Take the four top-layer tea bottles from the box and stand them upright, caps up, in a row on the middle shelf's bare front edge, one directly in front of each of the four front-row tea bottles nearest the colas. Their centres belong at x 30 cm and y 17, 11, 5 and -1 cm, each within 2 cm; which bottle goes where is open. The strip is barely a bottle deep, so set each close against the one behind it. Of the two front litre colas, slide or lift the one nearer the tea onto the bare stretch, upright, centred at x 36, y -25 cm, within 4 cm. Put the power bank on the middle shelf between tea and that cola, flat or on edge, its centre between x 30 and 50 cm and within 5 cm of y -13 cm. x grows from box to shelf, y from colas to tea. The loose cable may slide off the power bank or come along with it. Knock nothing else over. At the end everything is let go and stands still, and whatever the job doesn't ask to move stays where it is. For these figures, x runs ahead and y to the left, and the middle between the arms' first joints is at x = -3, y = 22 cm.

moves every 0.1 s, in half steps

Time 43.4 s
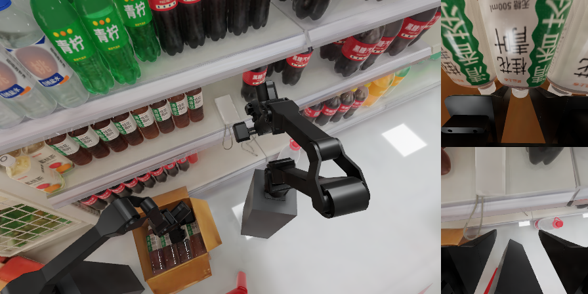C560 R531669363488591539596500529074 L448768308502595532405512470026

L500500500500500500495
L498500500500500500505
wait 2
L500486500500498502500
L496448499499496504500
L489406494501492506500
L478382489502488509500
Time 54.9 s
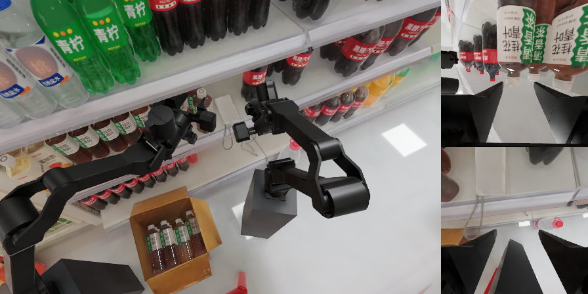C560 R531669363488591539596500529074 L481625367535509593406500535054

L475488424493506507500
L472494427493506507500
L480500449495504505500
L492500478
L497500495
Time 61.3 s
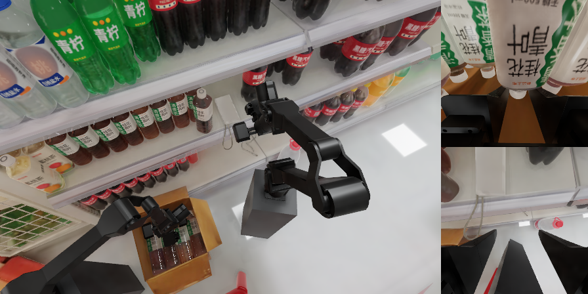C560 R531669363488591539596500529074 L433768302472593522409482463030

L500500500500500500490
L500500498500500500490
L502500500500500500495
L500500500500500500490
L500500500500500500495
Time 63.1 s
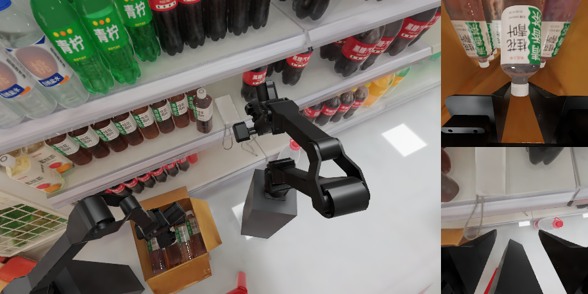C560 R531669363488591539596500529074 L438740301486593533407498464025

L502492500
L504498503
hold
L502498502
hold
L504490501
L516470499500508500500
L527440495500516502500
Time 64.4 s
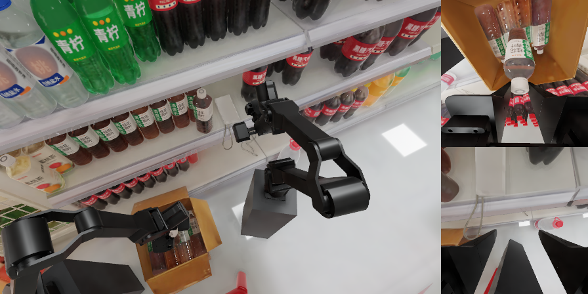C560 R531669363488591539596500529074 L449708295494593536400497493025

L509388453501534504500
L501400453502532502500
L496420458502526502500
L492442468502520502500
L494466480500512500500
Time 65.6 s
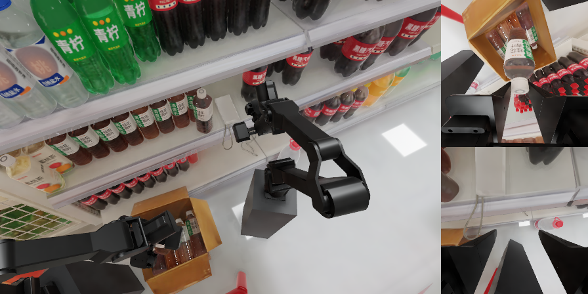C560 R531669363488591539596500529074 L450686285503593537402496517025

L538474544515508485500
L554456566523512476500
L562436586530514473500
L563416602538514471500
L559396614547514471500
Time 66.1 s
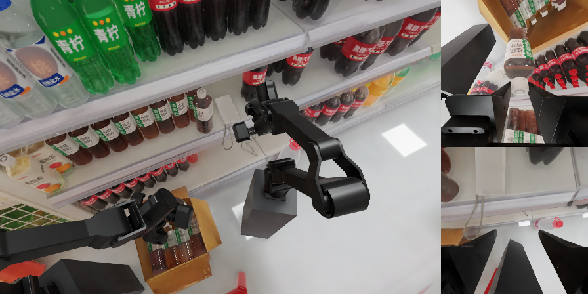C560 R531669363488591539596500529074 L463673304526579556405510529025

L546378619554512474500
L531362620560508477500
L514350615561504480500
L498350602560502485500
L487352587557498489500
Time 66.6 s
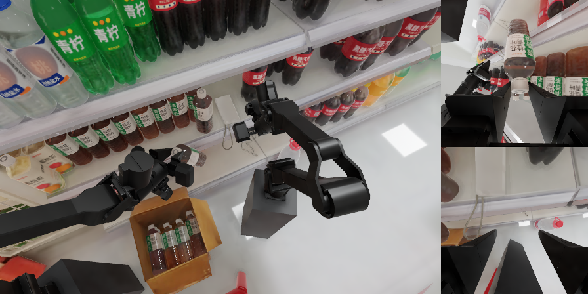C560 R531669363488591539596500529074 L468641333540538583409508540025

L476364569553494492500
L473384552544492493500
L477412534533494496500
L486444520521496498500
L495474507511498498500
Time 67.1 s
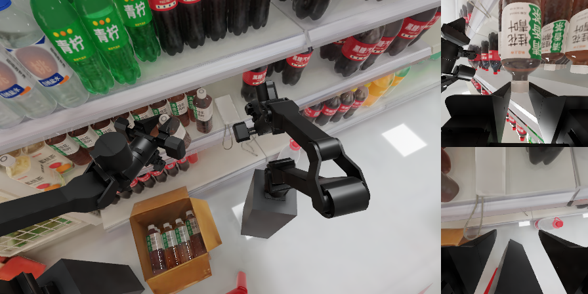C560 R531669363488591539596500529074 L464620344537512592407499538025

L500488500
L502494500
L500494500
L502494500
L500494500
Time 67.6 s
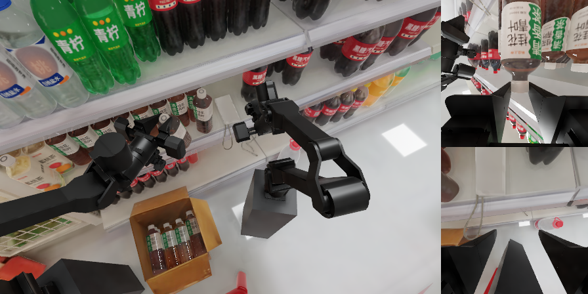C560 R531669363488591539596500529074 L464619344537511592407499538025

L500494500
hold
hold
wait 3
L504502509498500502500
L516504532495496503500
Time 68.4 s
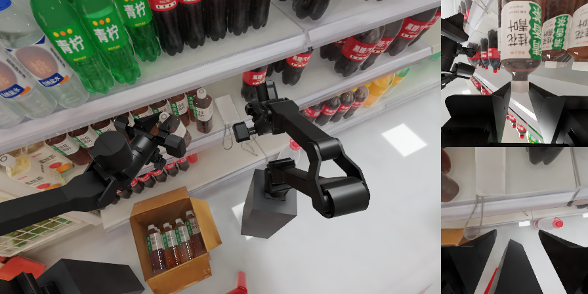C560 R531669363488591539596500529074 L464619345537511592407499537025

L524508562493492505500
L529514579493492505500
L526518583491490506500
L520520571491492506500
L511514547495494503500
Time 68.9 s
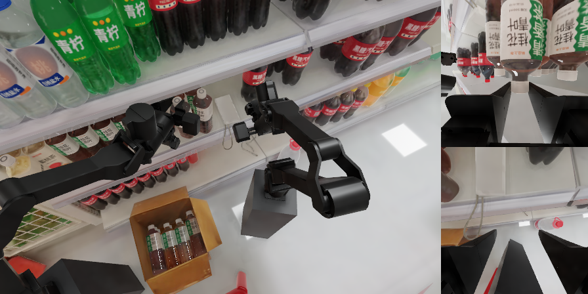C560 R531669363488591539596500529074 L470623363530519594405497531025

L504506519
L501504504
hold
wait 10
L500508502
L500522502498500502500
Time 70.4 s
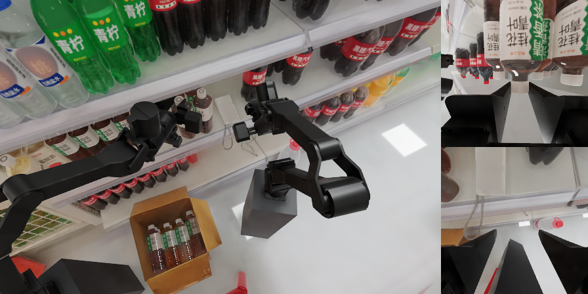C560 R531669363488591539596500529074 L471624364529519594405497530025

L500528500
L500520500
L500506500
L500506500
L500508500
L500508500
L500504500
L500504500
hold
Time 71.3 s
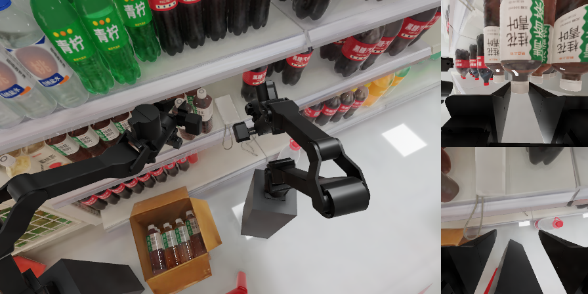C560 R531669363488591539596500529074 L471626364529519594405497530025

L500502500500500500540
L500504500500500500540
L498502500500500500540
L500502500500500502528
L500502500500500500513
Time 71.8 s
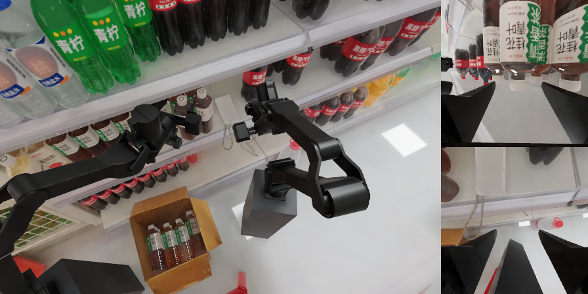C560 R531669363488591539596500529074 L470626364529519594405497530084

hold
hold
hold
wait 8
L498496489
L493492466502504498500
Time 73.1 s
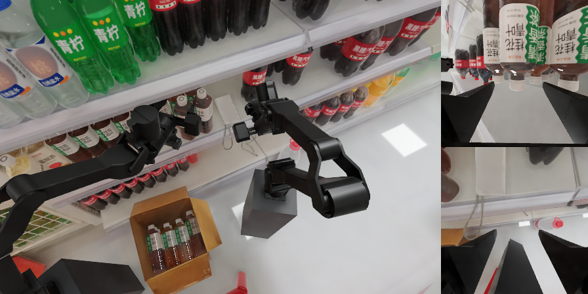C560 R531669363488591539596500529074 L470626363529518594405497530086

L486488438504508499500
L479490422507510497500
L478490424507510497500
L484498448504506499500
L492498478
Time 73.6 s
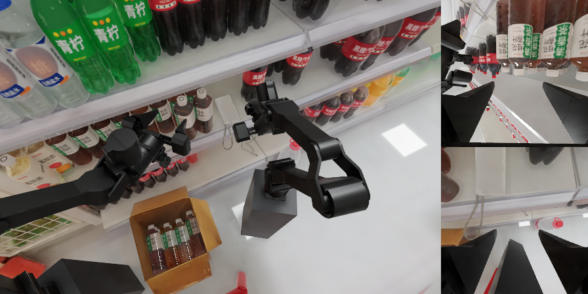C560 R531669363488591539596500529074 L466624348535514593407498536086

L497500495
hold
hold
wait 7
L502506500496500499500
L508520502492502500500
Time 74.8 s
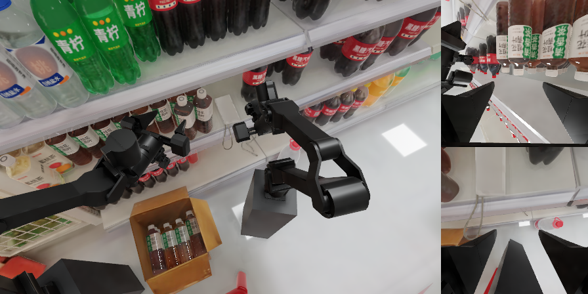C560 R531669363488591539596500529074 L465624347535515592407498536086

L514542501484502501500
L520566500473502501500
L523586496465502501500
L524604493459502502500
L523618486455500501500
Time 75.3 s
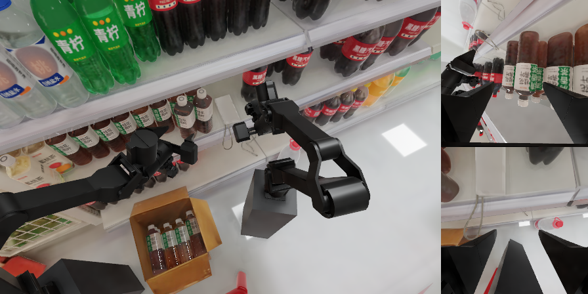C560 R531669363488591539596500529074 L470644346536540585407507536086

L519630477448496504500
L511636465444492505500
L503640456442488507500
L495642444439484508500
L485636434438480512500
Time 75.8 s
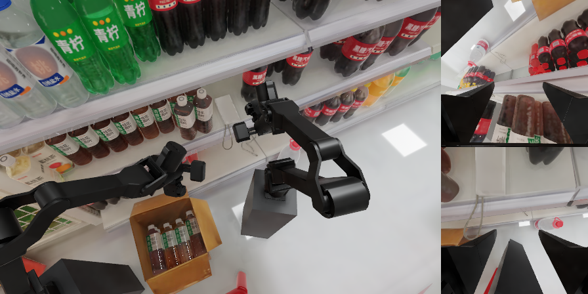C560 R531669363488591539596500529074 L470678335524578558403515520086

L474628425440476516500
L467616420443472519500
L462602417445468522500
L456588416450466525500
L452572415454468527500
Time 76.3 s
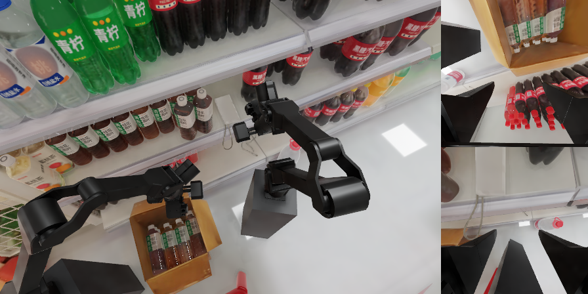C560 R531669363488591539596500529074 L460704314496598519401498488086

L453558419460470529500
L453544427466470528500
L460532435473472525500
L465524442475476524500
L470516455480482520500
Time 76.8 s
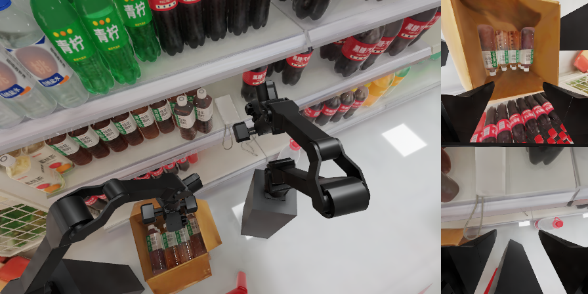C560 R531669363488591539596500529074 L449712297473596490409471469086

L478510467487486516500
L487504481494492511500
L495502493497496505500
hold
hold
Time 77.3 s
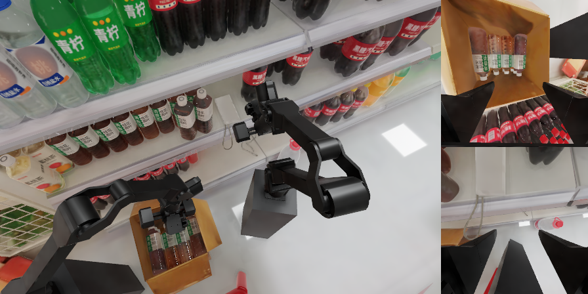C560 R531669363488591539596500529074 L447713294468593484413464466086

hold
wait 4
L498512500
L494548499502500498500
L489592494504502499500
L480626488504502499500
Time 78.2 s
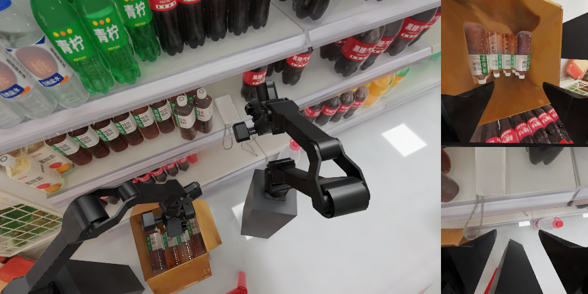C560 R531669363488591539596500529074 L446725293469594485413466466086

L469640482506502499500
L464638476506504499500
L458624473504502499500
L464596475504502499500
L475560481
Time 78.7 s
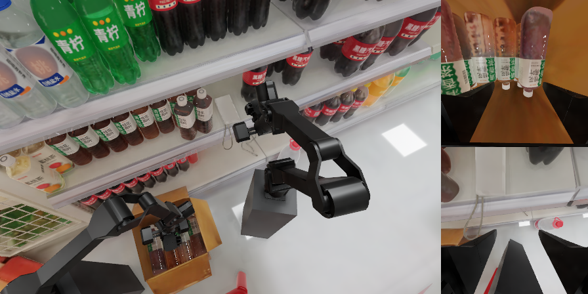C560 R531669363488591539596500529074 L437755287470595490412468466086

L489524494
L498504500
hold
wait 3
L499510496502500498500
L498520491504502499500
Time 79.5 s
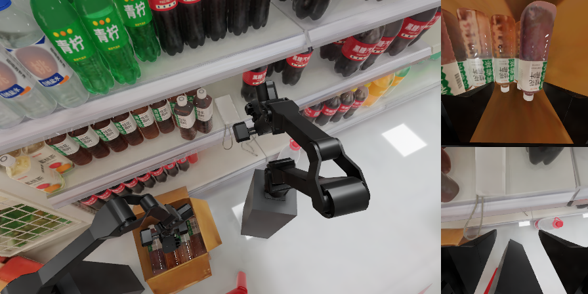C560 R531669363488591539596500529074 L436757286470595491411469466086

L494528489
L496528491504502499500
L509518498506500491500
L520510502509498484500
L525502507508498479500
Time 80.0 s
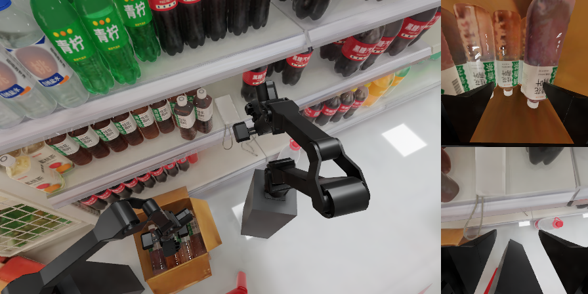C560 R531669363488591539596500529074 L437762286476597497409476466086

L527498509508500479500
L529498508506500479500
L529498508506500479500
L525498507508500479500
L524496505508502481500
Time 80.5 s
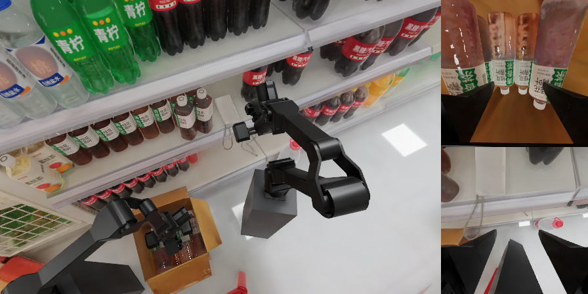C560 R531669363488591539596500529074 L445761288495600504407496464086

L514486503504502489500
L508478502501500494500
L499474496498500500500
L492476490495500505500
L487488483493498513500
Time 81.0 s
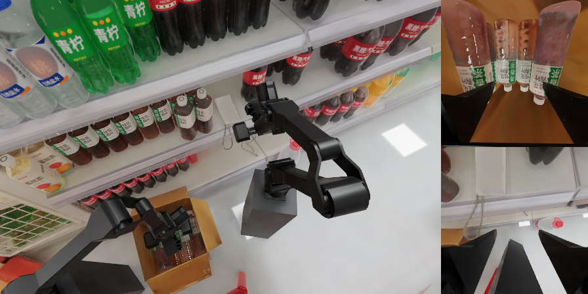C560 R531669363488591539596500529074 L446756288496600503406498465086

L484498478493498517500
L491500484494498511500
L489502485494500509500
L489504485496500511500
L489504485496500511500
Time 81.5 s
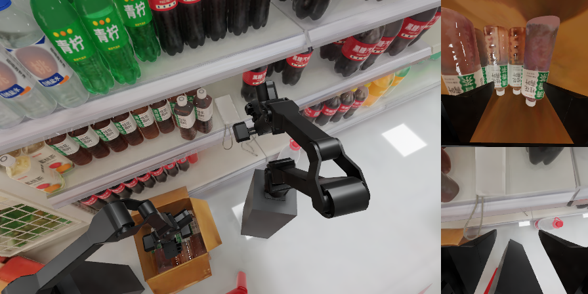C560 R531669363488591539596500529074 L443756283486599498407486465086

L489504485496500511500
L488504487494498511500
L490502488496498511500
L492502488496500509500
L492502488496500507500
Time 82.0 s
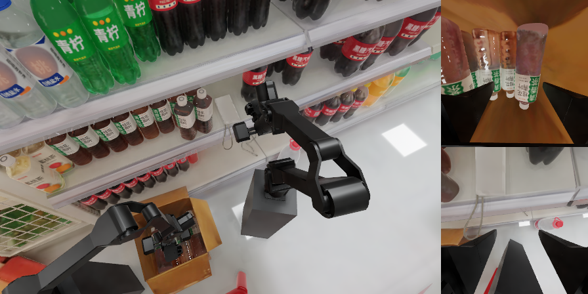C560 R531669363488591539596500529074 L441757280477597494409477465086

L492502490496500507500
L492502490496500507500
L491502492499500506500
L493502493499500506500
L493502493499500506500
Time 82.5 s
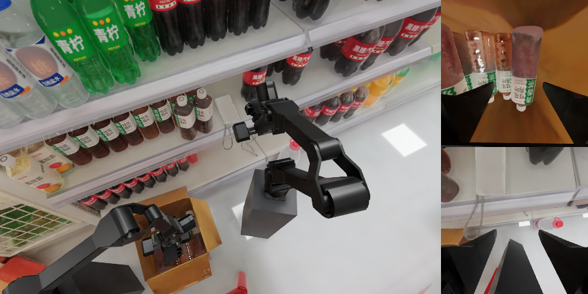C560 R531669363488591539596500529074 L439757278472596493410472466086

L493502493497500505500
L495502493497500505500
L496502491498500508500
L496502491499500506500
L495502493499502506500
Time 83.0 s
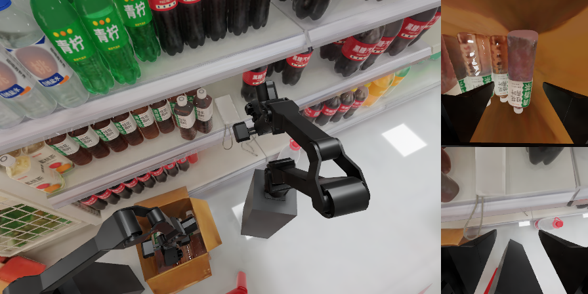C560 R531669363488591539596500529074 L438757276467594491412466467086

L493502495499502506500
L495500495499500506500
L497500495
hold
hold
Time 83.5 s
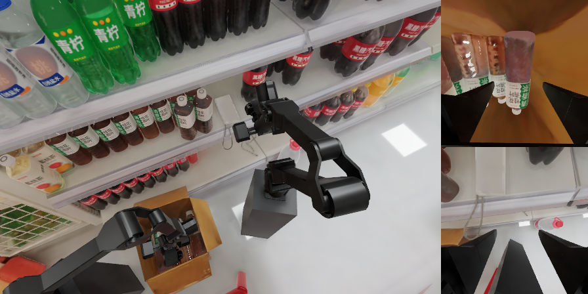C560 R531669363488591539596500529074 L437758276465593490413464467086

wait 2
L496514497496500499500
L492542490494500501500
L492548490494502501500
L495526493
L500506498
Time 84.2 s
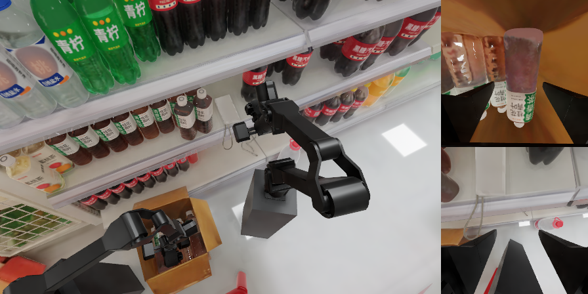C560 R531669363488591539596500529074 L436764274465593488413463469086

hold
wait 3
L498500500500500502495
L498500500500500502495
L498500500500500500489
L498500500500500500489
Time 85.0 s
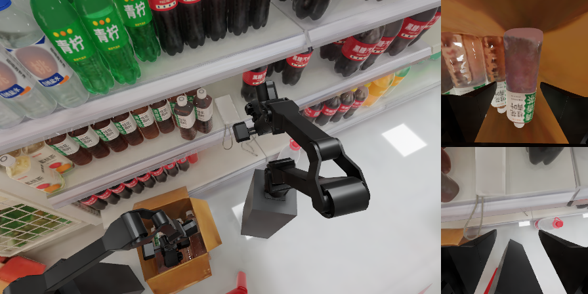C560 R531669363488591539596500529074 L436764274465593488413463469071

L500500500500500500489
L502500500500500500489
L498500500500500500489
L498500500500498500489
L500500500500500500489
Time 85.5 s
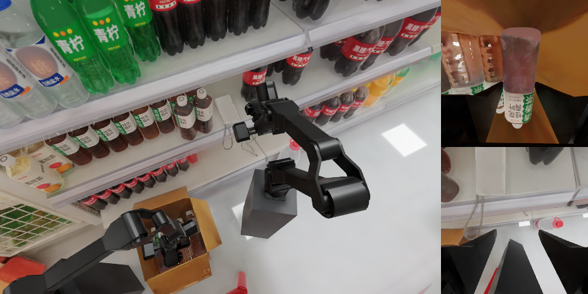C560 R531669363488591539596500529074 L436764274465593488413463468055

L502500500500500500495
L500500500500500500489
L500500500500500500495
L498500500498500500495
L502500500500500500495
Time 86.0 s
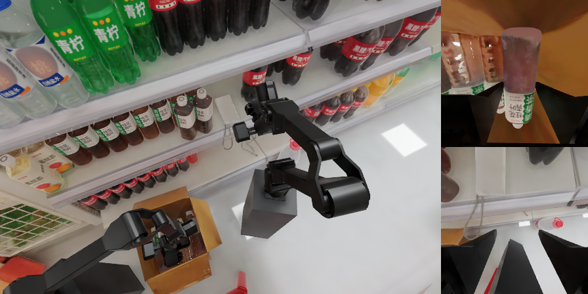C560 R531669363488591539596500529074 L436764274465593488413463468053

L498500500500500500505
hold
hold
L508490502501500496500
L517472505504500491500
L519466506504500489500
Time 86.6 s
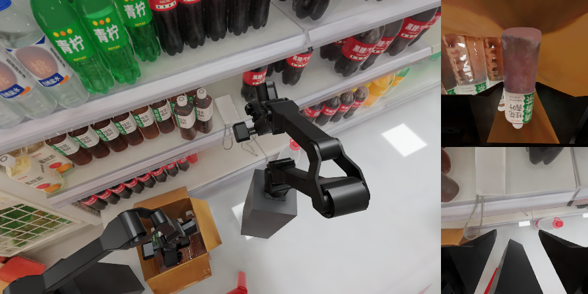C560 R531669363488591539596500529074 L437762274468594488412466468053

L511480504502500492500
L505494503
L505498503
L505498503
L504498503
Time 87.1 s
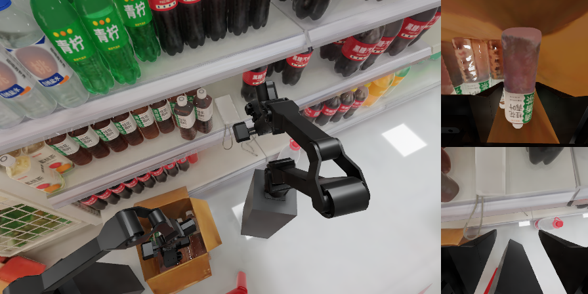C560 R531669363488591539596500529074 L438760274470595488411468468053

hold
hold
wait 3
L508502502503500496500
L525508507505500485500
L542512515509500473500
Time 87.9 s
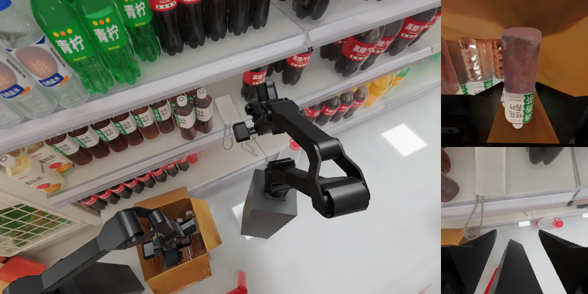C560 R531669363488591539596500529074 L441761275475597491409474467053

L552510516511500467500
L551504518512500470500
L536500511508500479500
L515500505504500491500
hold
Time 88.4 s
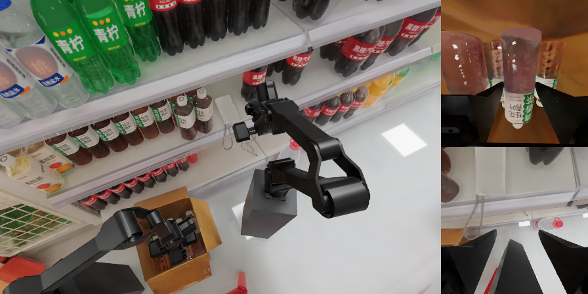C560 R531669363488591539596500529074 L450762279494600498406493466053

hold
hold
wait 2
L500500500500500500519
L498500498500500502519
L502500500500500500512
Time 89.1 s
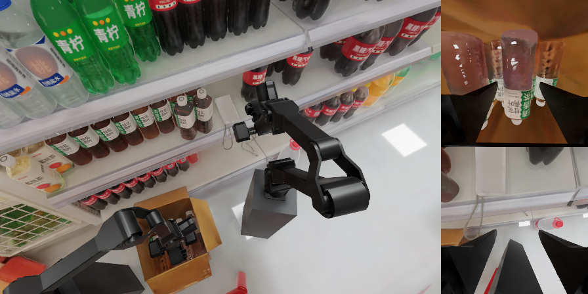C560 R531669363488591539596500529074 L450762279493600498406493466074

hold
hold
hold
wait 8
L490498529510502500500
L471490592536502501500
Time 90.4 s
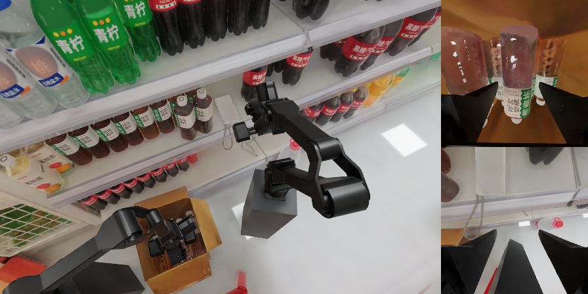C560 R531669363488591539596500529074 L448762282493600503406495466072

L449476641556500507500
L451472621549500508500
L476482558524500505500
L496496511
hold
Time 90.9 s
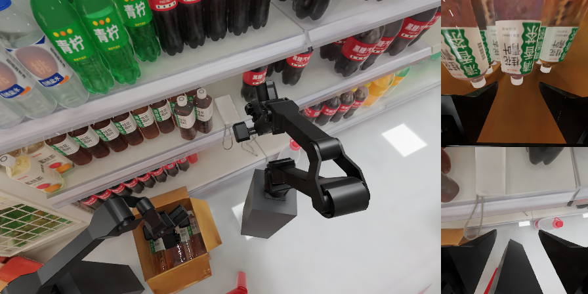C560 R531669363488591539596500529074 L441758301489596528406499467072

hold
L504498501
hold
L501512506
L497544516499498504500
L493566525498498508500
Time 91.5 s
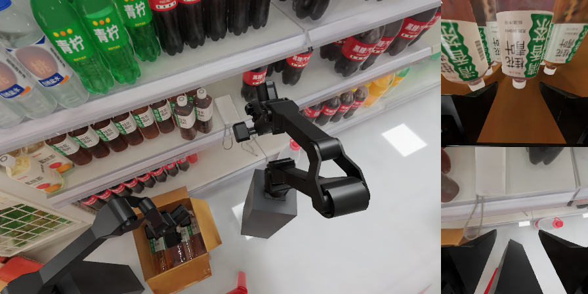C560 R531669363488591539596500529074 L441764303489595528406499465072

L492558519497498505500
L496528509
L502506502
hold
hold
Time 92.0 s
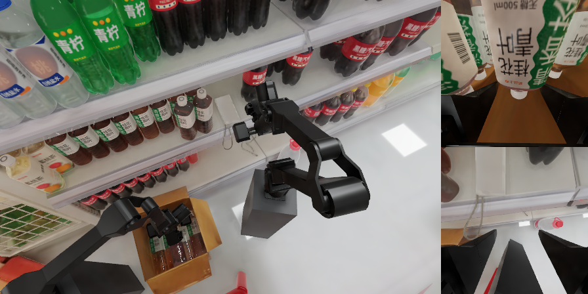C560 R531669363488591539596500529074 L440769304486596526406496465072

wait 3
L500500500500502500495
L498500502500500502495
L500500500500500500490
L502500502502500500490
L498500500500500500490
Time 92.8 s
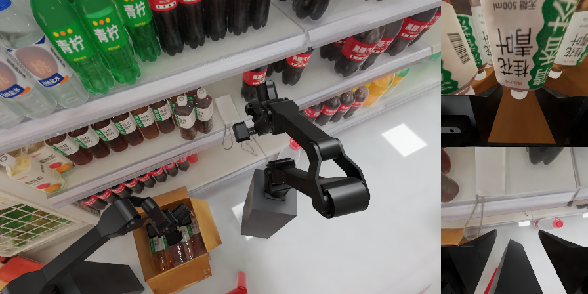C560 R531669363488591539596500529074 L440769304486595526406496465053

L500500500500500500490
L500500500500500500490
L500500500500500500490
L500500500500500500490
L500500500500500500490
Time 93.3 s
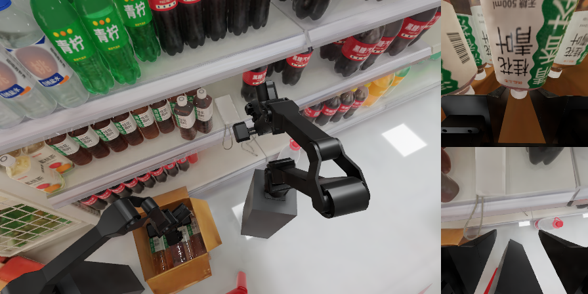C560 R531669363488591539596500529074 L440769304486595526406496465031

L500500498500500500490
L500500500500500500495
L500500500500500500490
L500500500500500500490
L500500498500500500495
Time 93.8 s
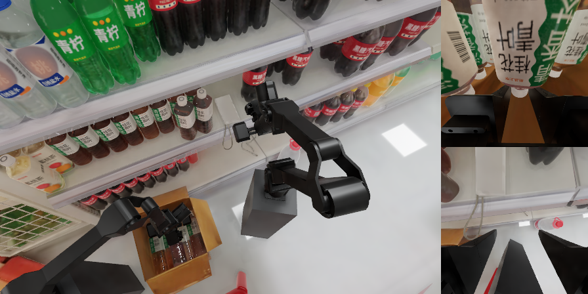C560 R531669363488591539596500529074 L440769305486595527406496465025

L500500500500500500490
L500500500500500500495
L500500500500500500495
L500500500500500500495
L500500500500500500505
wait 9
L502488498
